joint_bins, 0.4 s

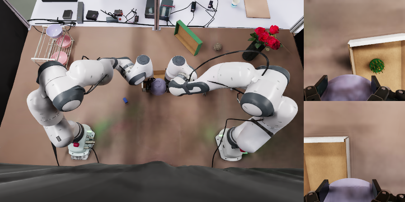R joints 46 15 5 -128 2 149 134, 352 -74 117, 2 11 -99, -100 -9 -3, 80. L joints -54 19 -1 -121 -4 144 -138, 351 47 107, 1 -8 -100, 100 -5 1, 80. Camera -147 4 1219, 32 2 -95, 3 -100 -1

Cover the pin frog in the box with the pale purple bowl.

133 147 117 152 106 136 134 233 124 132 145 128 146 144 119 233
